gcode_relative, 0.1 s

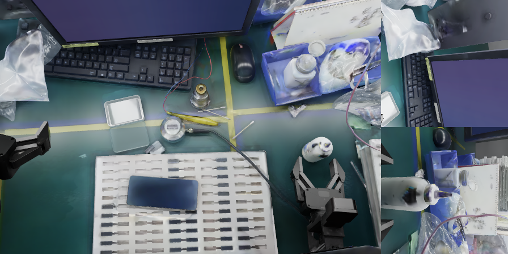R 250 -252 36, 95 -16 -28, -16 -99 2, 71. L 357 334 238, 79 -20 -58, -26 -97 -2, 107. Camera 158 47 848, 24 -2 -97, -9 -100 0

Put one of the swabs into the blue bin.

T1 G91 G1 X-2.8 Y12.5 Z4.9 A-3.2 B2.7 C5.0 S56.5
